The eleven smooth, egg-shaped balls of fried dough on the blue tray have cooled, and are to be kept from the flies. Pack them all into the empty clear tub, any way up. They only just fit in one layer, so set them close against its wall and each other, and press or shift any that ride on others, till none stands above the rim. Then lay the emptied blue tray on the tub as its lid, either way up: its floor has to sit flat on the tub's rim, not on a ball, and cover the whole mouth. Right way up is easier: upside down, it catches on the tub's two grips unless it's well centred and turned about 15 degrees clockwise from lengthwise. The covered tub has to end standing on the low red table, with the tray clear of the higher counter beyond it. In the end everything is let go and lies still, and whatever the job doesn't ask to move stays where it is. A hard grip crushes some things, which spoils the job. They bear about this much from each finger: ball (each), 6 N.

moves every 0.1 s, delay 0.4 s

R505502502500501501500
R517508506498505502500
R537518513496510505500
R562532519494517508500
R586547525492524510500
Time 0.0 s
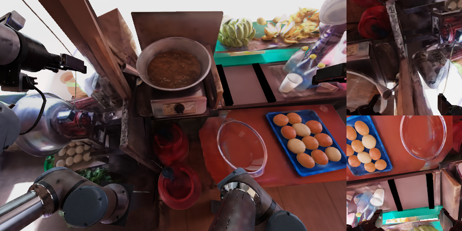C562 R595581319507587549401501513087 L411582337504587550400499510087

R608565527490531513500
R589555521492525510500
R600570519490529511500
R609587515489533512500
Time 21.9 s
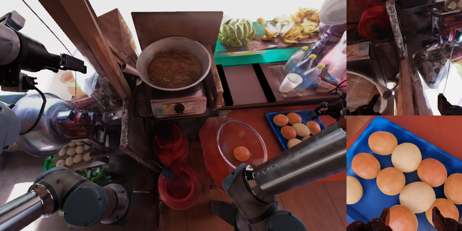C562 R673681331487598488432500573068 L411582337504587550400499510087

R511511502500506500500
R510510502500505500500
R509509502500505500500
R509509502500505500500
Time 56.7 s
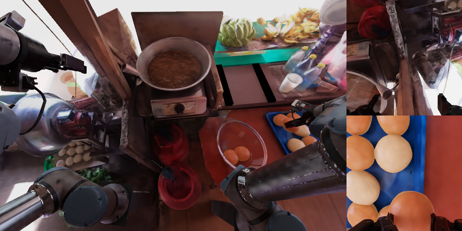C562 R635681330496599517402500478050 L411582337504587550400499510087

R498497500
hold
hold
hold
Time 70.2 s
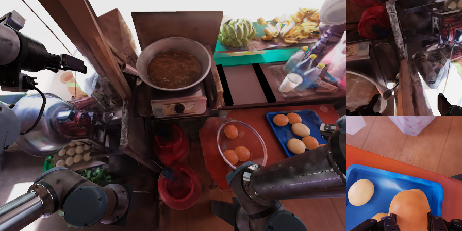C562 R660675292507598484408500460043 L411582337504587550400499510087

hold
hold
hold
R490500503
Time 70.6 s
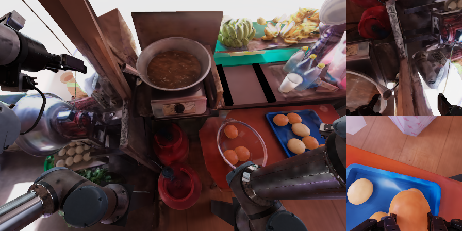C562 R659674291507598484409500459043 L411582337504587550400499510087

R460500510
R418500516
R372502515
R388503511
R365507501
R399507496
R382513485
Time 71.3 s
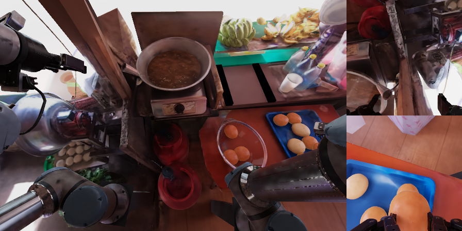C562 R650674294507598484409500460043 L411582337504587550400499510087

R375518473
R399516475
R405518468
R427516471
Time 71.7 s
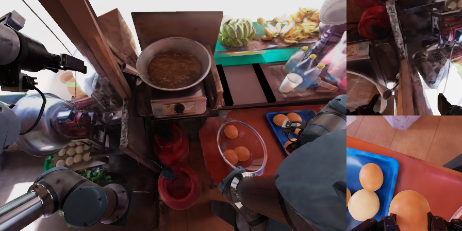C562 R621675295507598484409500460043 L411582337504587550400499510087

R449512478
R468508485
R483505491
R491503495
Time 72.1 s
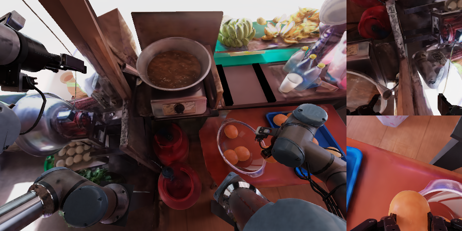C562 R595678290507598484409500460043 L411582337504587550400499510087

R495502497
R497501498
R498501499
hold
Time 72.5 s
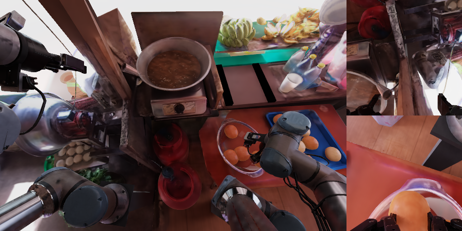C562 R586681285507598484409500460043 L411582337504587550400499510087

hold
hold
hold
R501506500
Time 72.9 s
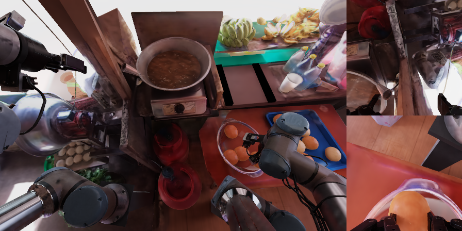C562 R585681285507598484409500460043 L411582337504587550400499510087

R501512500
R501517500
R501521500
R500523500
R500524500
R500524500
R500519500
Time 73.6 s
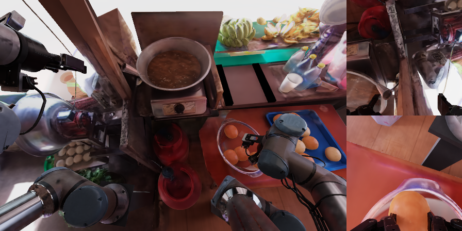C562 R585683285507598484409500459043 L411582337504587550400499510087

R500519500
R500520500
R500522500
R500523500
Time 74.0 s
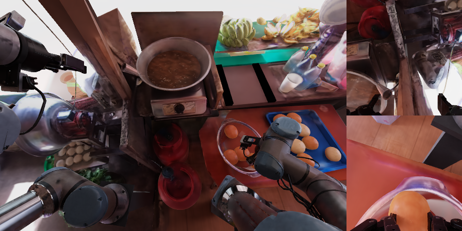C562 R584689285507598484409500460043 L411582337504587550400499510087

R500524500
R501520500
R501514500500500500506
R501509500500500500506
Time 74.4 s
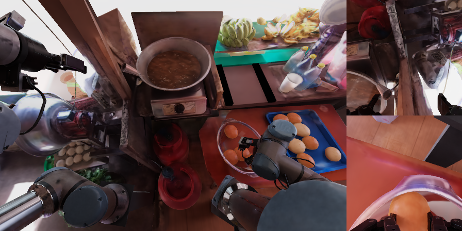C562 R584694285507598484409500460043 L411582337504587550400499510087

R501505500500500500506
R501502501500500500506
hold
hold
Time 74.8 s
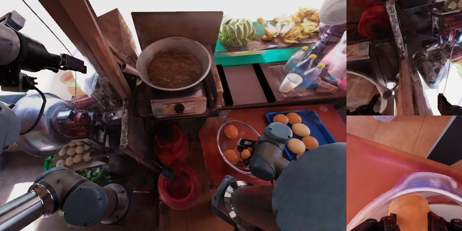C562 R584699285507598484409500460043 L411582337504587550400499510087

hold
hold
hold
hold
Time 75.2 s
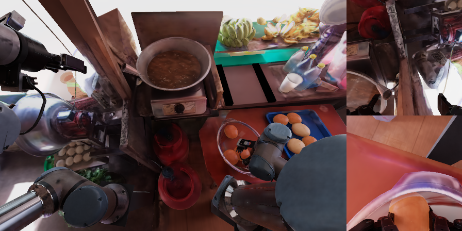C562 R585700285507598484409499459049 L411582337504587550400499510087

hold
R500488500
R500476499
R499458499
R499445499
R511433503502508500523
R523425507503515499523
R540427512504523499523
R553431517505528499522
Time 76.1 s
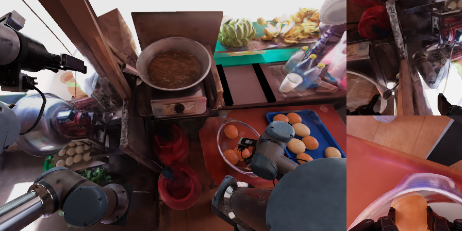C562 R585695285507598484409500460049 L411582337504587550400499510087

R545449513504523500509
R532467509503516500500
R519481505501509500500
R509491502500505500500
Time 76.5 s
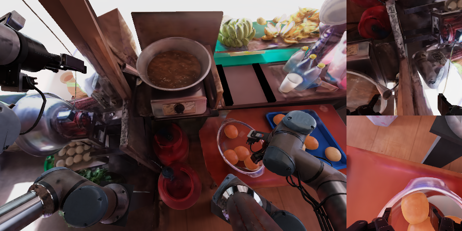C562 R590678287506599485405501469067 L411582337504587550400499510087

R504496501
hold
hold
hold
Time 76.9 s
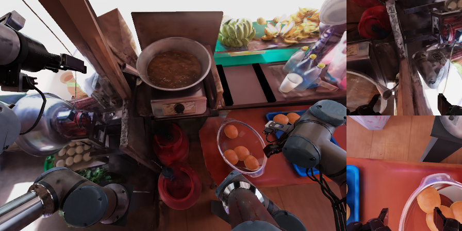C562 R599668290504599487401502484071 L411582337504587550400499510087

hold
hold
R504502503501502500500
R519506512502508500500
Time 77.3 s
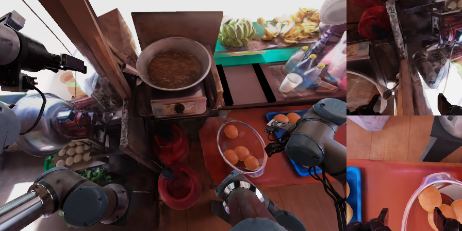C562 R600667290504599487401502486071 L411582337504587550400499510087

R541512524504518499500
R567521536506529499500
R590533544508539499500
R608546545509546499500
R588540534507537499500
R592549528507538499500
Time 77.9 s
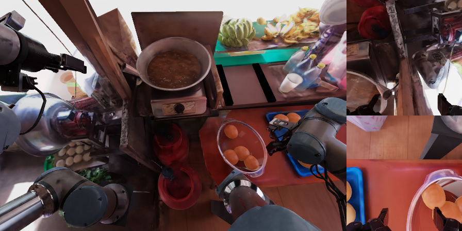C562 R604669292503599488400502493071 L411582337504587550400499510087

R589554521507537499500
R585555516506535499500
R570548511505529500500
R548534506504520500500
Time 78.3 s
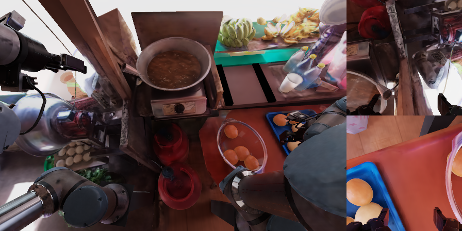C562 R626677303501600494403502526071 L411582337504587550400499510087

R529521503502512500500
R515511502502507500500
R508505501501503500500
R504502501
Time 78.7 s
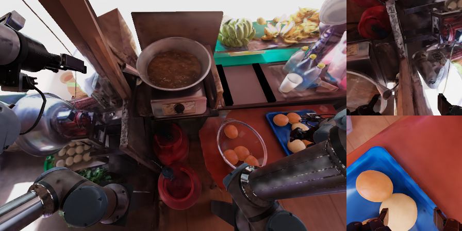C562 R645690307500600498415501552071 L411582337504587550400499510087

R502501501
hold
hold
hold
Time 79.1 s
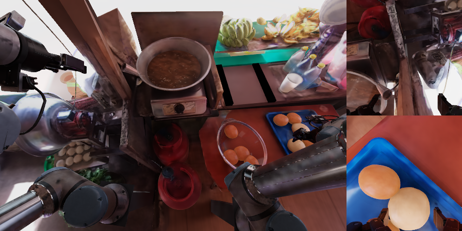C562 R650694308500600500419500559071 L411582337504587550400499510087

hold
R500506500
R500512500500501500500
R499518500
R499520500500502500500
R498522500
R498523500
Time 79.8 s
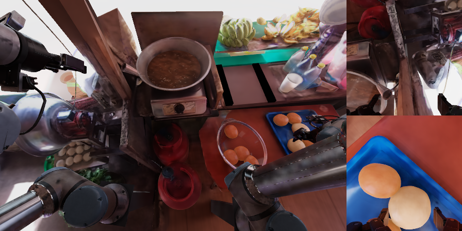C562 R651694308500600500419500559071 L411582337504587550400499510087

R498524500
R498523500
R498517500500500500491
R498512499500500500491
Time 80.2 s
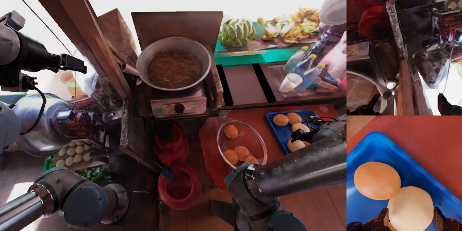C562 R651698308500600500420500560071 L411582337504587550400499510087

R498507499500500500491
R498504499
R498502499
R498502499
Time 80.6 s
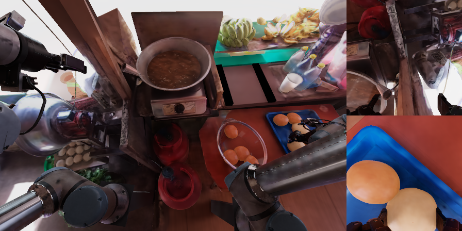C562 R651703308500600500420500560071 L411582337504587550400499510087

R498501499
hold
hold
hold
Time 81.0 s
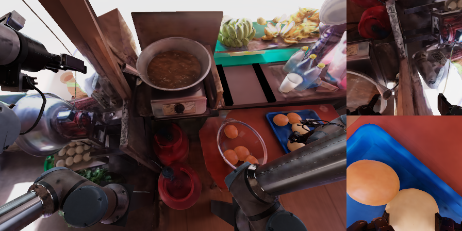C562 R651705308500600501420500560063 L411582337504587550400499510087

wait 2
R500490501
R500480501
R501465501
R502453501
R489439502500492500500
R476429502500484500500
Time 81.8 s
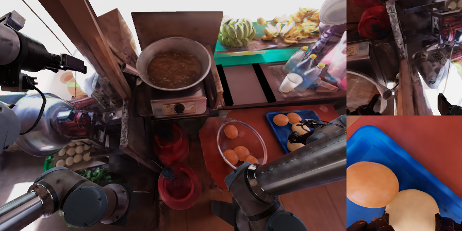C562 R651704308500600500420500560063 L411582337504587550400499510087

R458429503500476500500
R443432504500471500500
R451450503500477500500
R464468502500484500500
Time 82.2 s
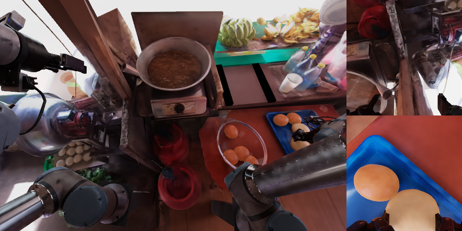C562 R650694308500600500419500559063 L411582337504587550400499510087

R479482501500491500500
R489491500500495500500
R495496500
R498498500
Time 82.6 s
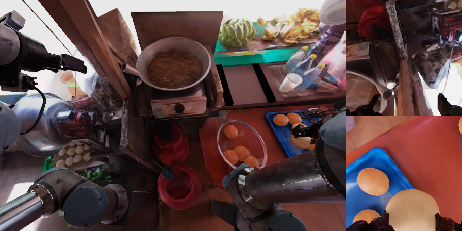C562 R639679309500600500409500542063 L411582337504587550400499510087

hold
hold
hold
hold
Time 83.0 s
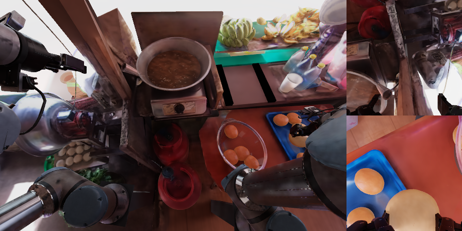C562 R635676309499600500407500536063 L411582337504587550400499510087

R492501504500497500500
R467503513500488500500
R432507522500474500500
R394510528500460499500
R363513525500448499500
R385511517500457500500
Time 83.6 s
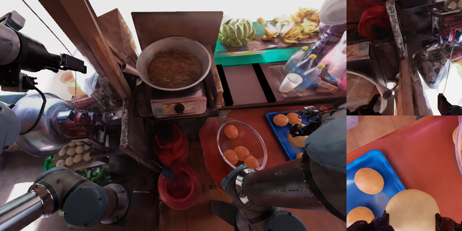C562 R634675309499600500406500535063 L411582337504587550400499510087

R376513506500453500500
R378513495500453500500
R382513487500453500500
R403511484501461500500
